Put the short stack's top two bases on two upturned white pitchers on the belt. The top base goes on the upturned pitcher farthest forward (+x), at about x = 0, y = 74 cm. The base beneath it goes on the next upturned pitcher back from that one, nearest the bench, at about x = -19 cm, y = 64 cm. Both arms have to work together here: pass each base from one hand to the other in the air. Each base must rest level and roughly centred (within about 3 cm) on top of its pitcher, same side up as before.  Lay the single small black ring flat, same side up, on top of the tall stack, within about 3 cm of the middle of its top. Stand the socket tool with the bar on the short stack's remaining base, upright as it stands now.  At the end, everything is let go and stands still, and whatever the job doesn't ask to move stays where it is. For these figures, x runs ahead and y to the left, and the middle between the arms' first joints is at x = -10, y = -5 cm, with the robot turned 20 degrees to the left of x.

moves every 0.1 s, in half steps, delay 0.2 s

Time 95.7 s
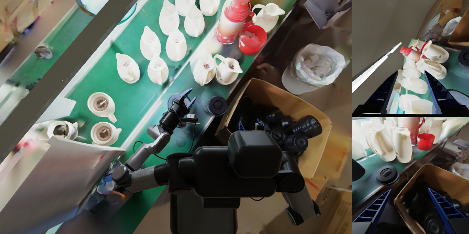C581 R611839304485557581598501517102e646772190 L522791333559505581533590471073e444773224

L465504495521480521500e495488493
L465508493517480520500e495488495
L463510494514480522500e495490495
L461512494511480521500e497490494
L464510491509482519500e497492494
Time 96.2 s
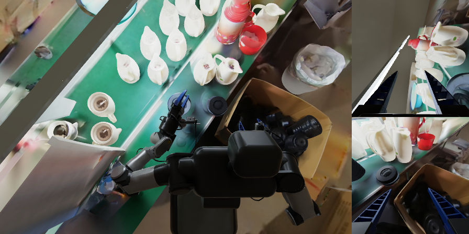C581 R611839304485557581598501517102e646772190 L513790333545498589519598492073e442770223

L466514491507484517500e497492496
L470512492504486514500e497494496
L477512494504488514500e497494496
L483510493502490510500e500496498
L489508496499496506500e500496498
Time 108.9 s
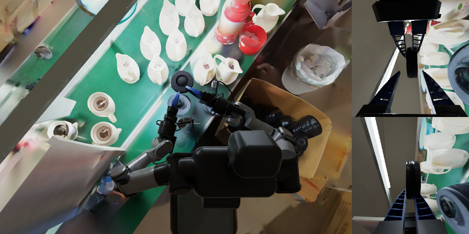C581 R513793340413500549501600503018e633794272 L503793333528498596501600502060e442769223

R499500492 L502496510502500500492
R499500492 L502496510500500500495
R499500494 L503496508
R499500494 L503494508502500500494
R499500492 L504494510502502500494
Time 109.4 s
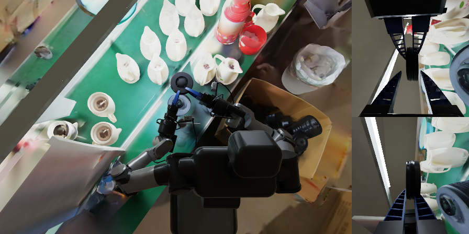C581 R512793338413500549501600503018e633795270 L503793335528498596501600502052e442770224

R499500494 L503496508
L501496504500500500460
L501496504500500500460
L502496502502500500467
L500496502502500500483
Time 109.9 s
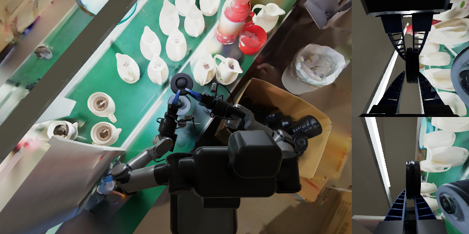C581 R512793337413500549501600503018e633796269 L504793336528498596501600502026e442771224

L500498502500500500483
L500498502500500500483
R500498498500500502540
R500498498500500502540
R500502498500500500540
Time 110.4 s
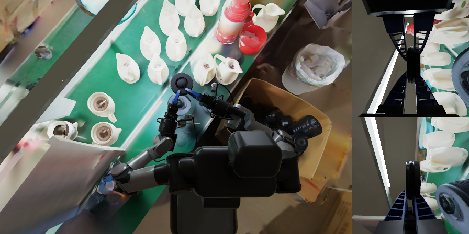C581 R512793337413500549501600503021e633796269 L504792336528497596501600503018e442771224

R500506500500500498522
R500506500500500498508
R500506500
R500504500
R500504500
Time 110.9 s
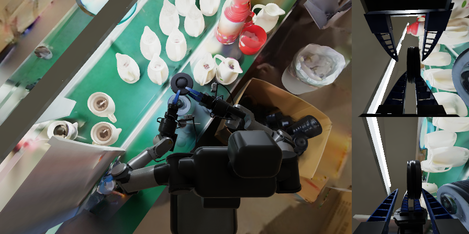C581 R512792337413499549500600503065e633796269 L504792336528497596501600503018e442771225

hold
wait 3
L485496508502494500490e502502500
L438486532506478501490e508514501
L375474558512456502490e516528500
L312466566514434502490e525542502
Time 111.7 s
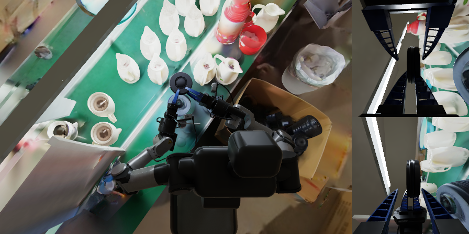C581 R512793337413499549501600503065e633796269 L501792338525496597500600504018e443772225

L265472551512418500490e531548503
L233488517505408495490e535552505
L225516476496404490490e539554506
L243546433487406484490e541550506
L281572405482414478490e542546508
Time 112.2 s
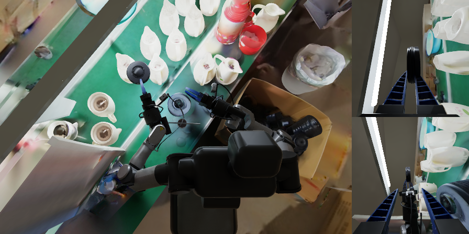C581 R512793337413499549501600503065e633796268 L439789347451491587495600507018e450783226

L334584394480428475490e537538506
L390578406482446476490e529528506
L442550440487470484490e519516503
L480520477495488493490e508508501
L495504495
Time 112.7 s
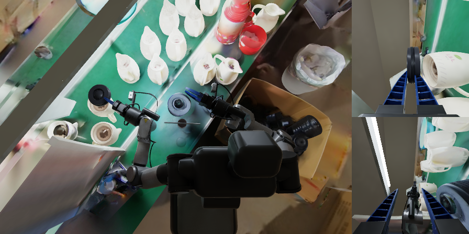C581 R512793337413499549501600503065e633796268 L401806325413516547514599492018e458792227

hold
hold
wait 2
L495508497
L491514491
L486518488498500498490
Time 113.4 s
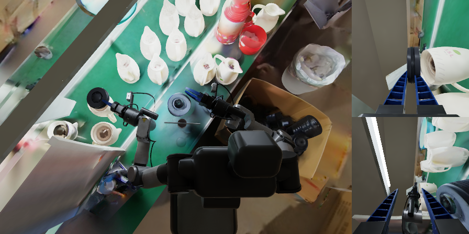C581 R512793337413499549501600503065e633796268 L400807324412516546514599493018e459792227

L484518486
L482516487498500498490
L482518487
L484520488498500498490
L486520490
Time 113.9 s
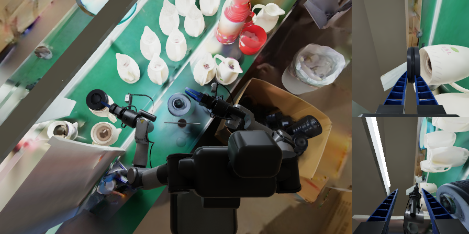C581 R512793337413499549501600503065e633796268 L397811322413518546516598492018e458792226

L491520491
L495522493
L499518496498500498514
L500508498498500498514
L500502500500500500512
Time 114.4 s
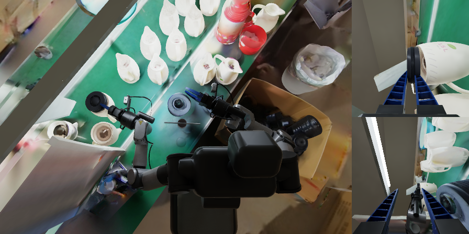C581 R512793337413499549501600503065e633796268 L395816321413519546517598491019e459792225

hold
hold
hold
hold
L507500495
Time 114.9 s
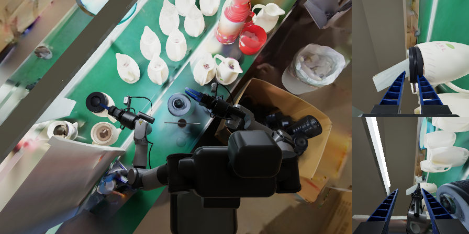C581 R512793337413499549501600503065e633796268 L395816320413519546517598491030e459792224

L517502491
L522504486
L522504486
L520498487
L522494486
L529480481498500500518
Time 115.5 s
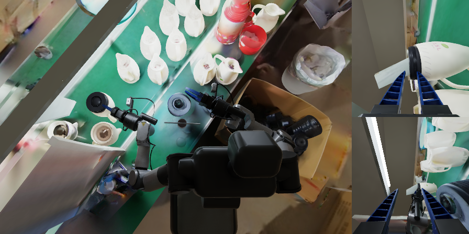C581 R512793337413499549501600503065e633796268 L399816319413519546517598492030e461793222

L539466476498500498518
L539462478500500498522
L533466479500500500513
L516482487500500500507
L505496493
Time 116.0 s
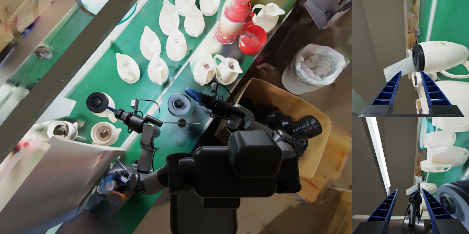C581 R512793337413499549501600503065e633796268 L407809315413519546517598491055e462792219

L499502496
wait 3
L507490509503504504500e496498501
L533462541512520510500e486488500
L574428584521542519500e470476503
L624410608526562524500e458464504
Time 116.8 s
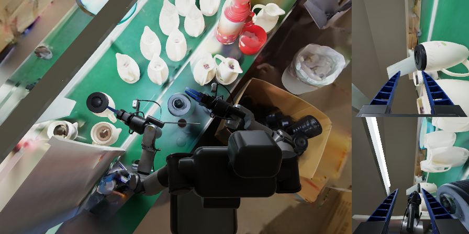C581 R512793337413499549501600503065e633796268 L411805317415514551514599494059e460790218

L677414610524578525500e451454508
L721434591520590521500e449446508
L750464556510596515500e449440510
L753500513500596510500e453438509
L737526475491588507500e459440510
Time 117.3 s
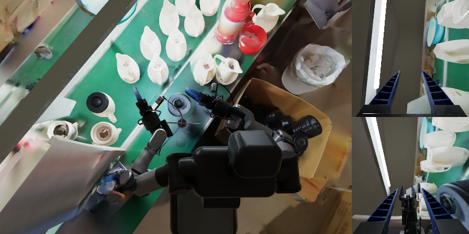C581 R512793337413499549501600503065e633796268 L451786340461488591499599512059e451781219

L697542449484574504500e467446511
L647540443484556502500e475456510
L582530457488532504500e484472504
L531514481494512501500e494488501
L507504495
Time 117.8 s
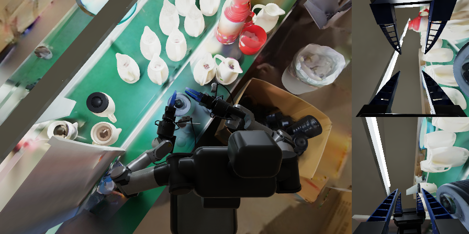C581 R512793337413499549501600503065e633796268 L502792332527496596501600504059e442769222

hold
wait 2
R524534510495504493500e513500492
R590616533480514475500e549494474
R679706545463526455500e590480454
R754754531451534443500e614464438
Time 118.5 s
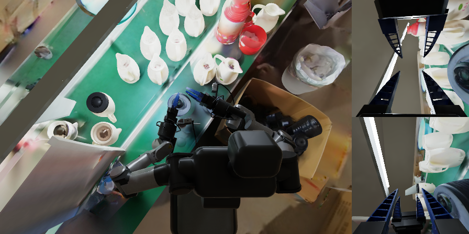C581 R516798339414505551505600500065e635796267 L503792331528497596501600503059e441768222

R670658510468522463500e570474459
R676636487470520464500e565468460
R700636471466522461500e570458457
R685622469470520464500e561460460
R576542484488508488500e524482482
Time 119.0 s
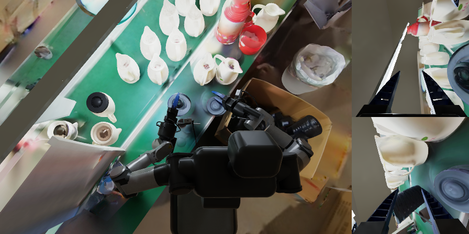C581 R564844342437552558537585464065e654790257 L503792331528497596501600503059e441768222

R516506496
hold
hold
hold
hold
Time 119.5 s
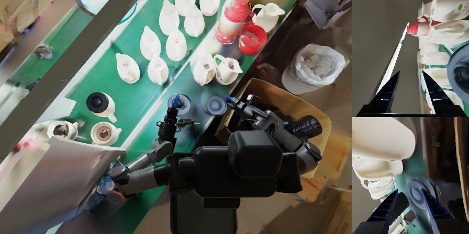C581 R581854339447563556543577454065e660785253 L503792331528497596501600503059e441768222

R500512510500500500460
R501526520500500500460
R502536528502500500460
R501540530502498498467
R495540531500498498479
R491538534500500500495
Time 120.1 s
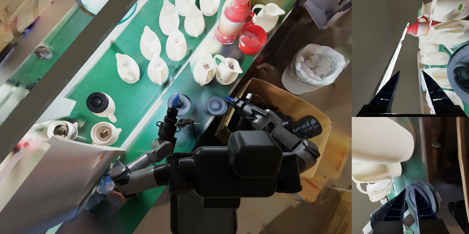C581 R581860343446563556543578454014e658786256 L503792331528497596501600503059e441768222

R479530521
R473524508
R468510489
R474502476
R474498464
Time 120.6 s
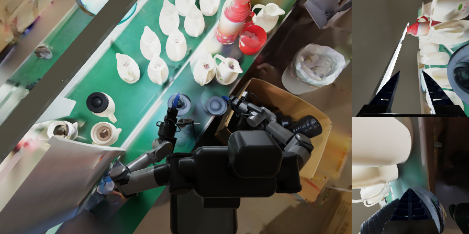C581 R577867347447563556544577455000e653789262 L503792331528497596501600503059e441768222

R474500462
R493488471
R510480476
R526472474502502500514
R526468461502502502506
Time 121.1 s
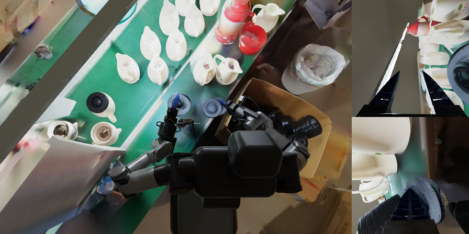C581 R573865339446563556544578454000e651793252 L503792331528497596501600503059e441768222

R507482452505506505508
R491498453509508507500
R476506447508510511512
R478506449508510511509
R476506449508512511513
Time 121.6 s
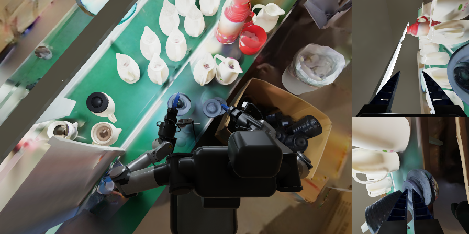C581 R574862330447558562540581458012e652794239 L503792331528497596501600503059e441768222

R478506449507512509509
R478506449507510509514
R480506452509510509510
R487508468505506505505
R487510472503506506509
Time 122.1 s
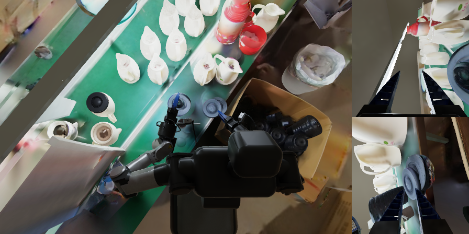C581 R568862318449546572528589463034e641797220 L503792331528497596501600503059e441768222

R486504476505506505509
R485510470503506504505
R488506478503504504500
R492510485503502504500
R493512493503502504500
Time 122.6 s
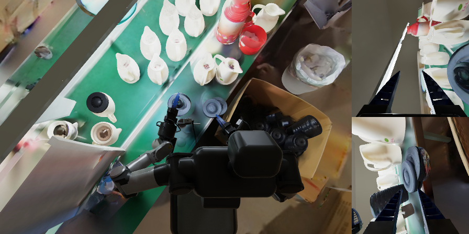C581 R565863312451542576524591465042e635797213 L503792331528497596501600503059e441768222

R491514497502502502500
R490510500504502501500
R492508499505502503500
R491510497
R494508499502502502500
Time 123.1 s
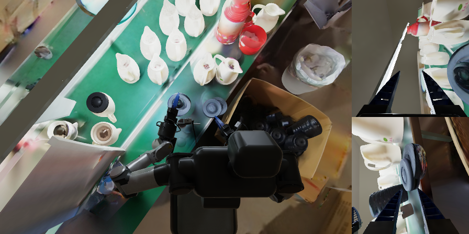C581 R564866311452538579520592468042e632797212 L503792331528497596501600503059e441768222

R494502501
hold
hold
hold
hold
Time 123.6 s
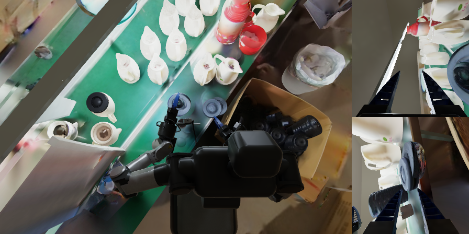C581 R563867311452537580519593468042e630799214 L503792331528497596501600503059e441768222

R489504510
R479508520
R472506531498498500500
R475506534
R479500536
R481502531
R489496520505500503500
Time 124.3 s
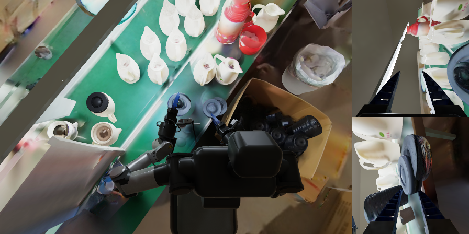C581 R557869317451538579520592467042e627801218 L503792331528497596501600503059e441768222

R497490509509500505500
R500484500516500510480
R498480500520500513480
R498484498516500510478
R498488498513498508488
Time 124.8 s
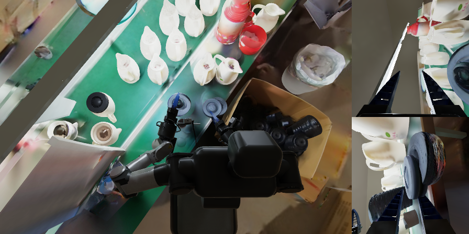C581 R556865320450526583513597478025e625802222 L503792331528497596501600503059e441768222

R498492500507498505481e507502517
R498500500502500502483
R498498500500500500483
R498498500500500500483
R498496500
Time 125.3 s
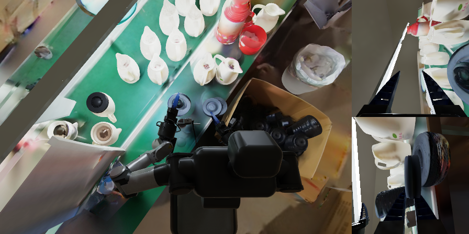C581 R556864319449520584510598483018e626803224 L503792331528497596501600503059e441768222

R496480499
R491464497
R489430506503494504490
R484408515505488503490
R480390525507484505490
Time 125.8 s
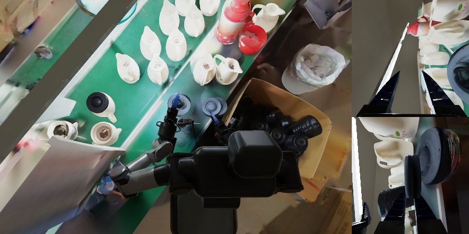C581 R554857320448520583510598483018e628802223 L503792331528497596501600503059e441768222

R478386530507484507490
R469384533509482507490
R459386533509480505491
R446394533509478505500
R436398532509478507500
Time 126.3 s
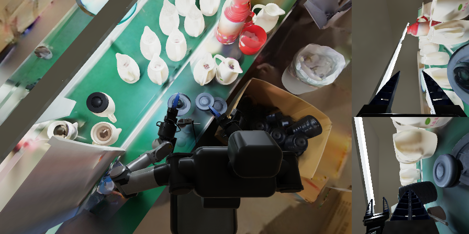C581 R548831327435514575509599489000e638800226 L503793331528497596501600503059e441768222

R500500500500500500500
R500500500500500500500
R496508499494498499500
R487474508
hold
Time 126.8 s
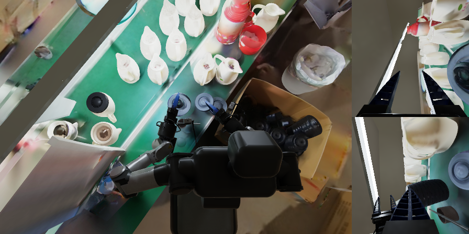C581 R542821330430511570507599492000e640800233 L503793331528497596501600503059e441768222

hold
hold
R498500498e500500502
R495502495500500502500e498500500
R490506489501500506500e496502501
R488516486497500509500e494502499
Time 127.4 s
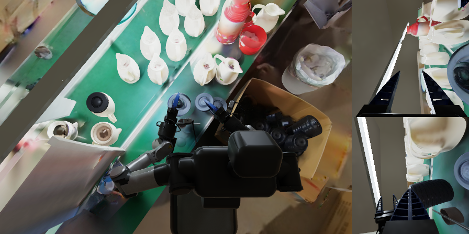C581 R541821330430510571507599493000e640800234 L503793331528497596501600503059e441768222

R487524484497502507500e491504497
R490526485497506507500e489504496
R494534489495510507500e487504496
R500546490493512505500e485504496
R509554493492516501500e485506494
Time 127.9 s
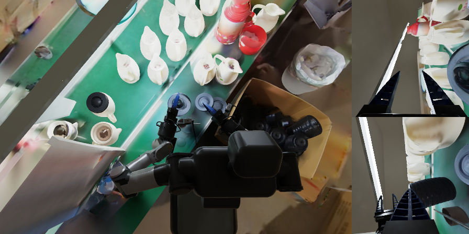C581 R539825327432507573500600491000e638801234 L503793331528497596501600503059e441768222

R517564493491518495500e483504495
R521576491489520492500e483504493
R526584488486522488500e483504493
R530588483483520484500e485504492
R531588479485516482500e487504494
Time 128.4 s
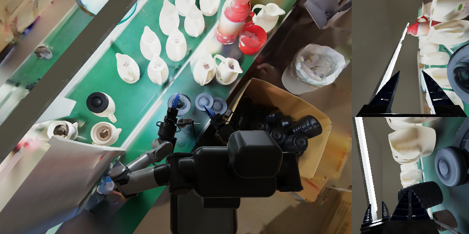C581 R545843326447516584502598482000e633802232 L503793331528497596501600503059e441768222

R529580477485514482500e487502494
R525570478485512484500e489502496
R519552481490508487500e491502497
R512532486495504493500e496500499
R503514491e498500498
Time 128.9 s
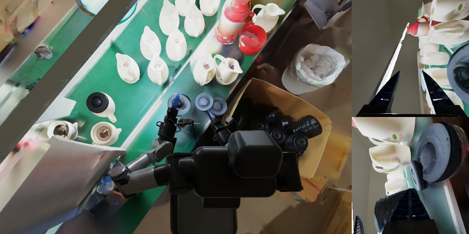C581 R552860322461532586512595471000e631803231 L503793331528497596501600503059e441768222

R499504496
hold
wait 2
R498504500500500500540
R497508505500500500540
R495508507500500498540
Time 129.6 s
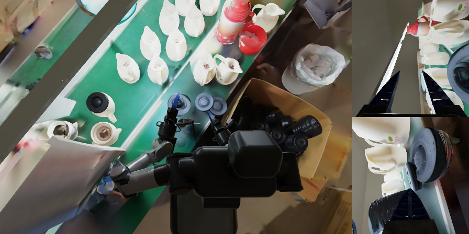C581 R553863321462534586513594469005e630803231 L503793331528497596501600503059e441768222

R495506509500500500535
R496508511500500500522
R496508511500500500509
R492506515
R491506522e494504529
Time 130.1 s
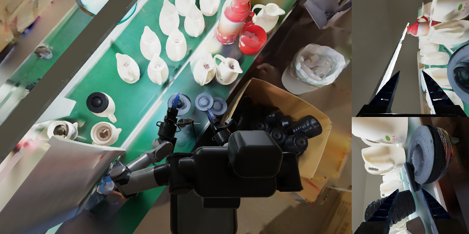C581 R552865323463534586513594468064e628804234 L503793331528497596501600503059e441768222

R490502526e493504533
R486500526
R488500526
R490500524
R495500519
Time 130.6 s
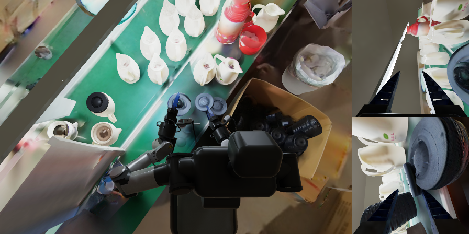C581 R549866328462534586513594468063e626805239 L503793331528497596501600503059e441768222

R494500515
R496500513
R496500513e502498524
R496500513e502498526
R494500511
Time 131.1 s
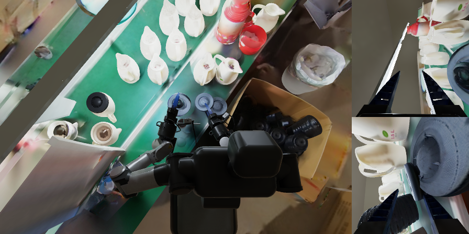C581 R548866331463534586513594468063e624805241 L503793331528497596501600503059e441768222

R497498507502498498486
R500498502500500500486
R500496500500500500476
R500496500500500500483
R502498500500500500460
